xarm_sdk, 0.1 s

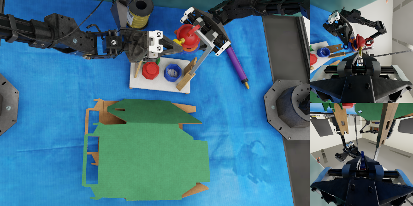R 135 -77 184, -68 72 10, -73 -69 1, 6. L 91 -17 247, 9 -99 -11, -28 -13 95, 6. Camera -249 189 892, 29 -22 -93, -5 -98 21
right.set_servo_cartesian([134.6, -76.9, 184.3, 7.8, 84.0, 141.2])
right.set_gripper_position(97)
left.set_servo_cartesian([91.4, -17.1, 247.3, 96.5, -16.9, 3.1])
left.set_gripper_position(94)

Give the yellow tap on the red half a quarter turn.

right.set_servo_cartesian([134.4, -76.9, 185.0, 5.9, 83.7, 139.1])
right.set_gripper_position(0)
left.set_servo_cartesian([94.2, -16.7, 240.6, 90.0, -7.9, 3.6])
left.set_gripper_position(0)
